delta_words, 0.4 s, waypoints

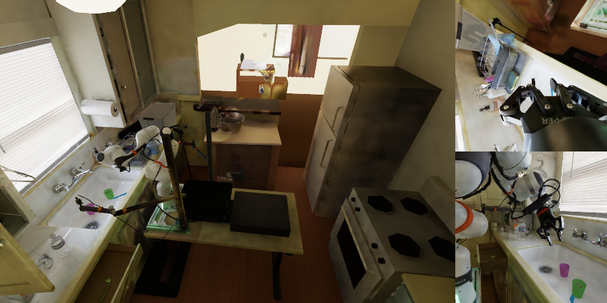R -889 1224 1533, 7 76 65, 42 56 -71, 41. Camera 1427, 0 57 82, 100 0 0

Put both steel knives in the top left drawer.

R right 44 up 37 away 174 tipaway 24 ccw 4 tipright 16 close 1
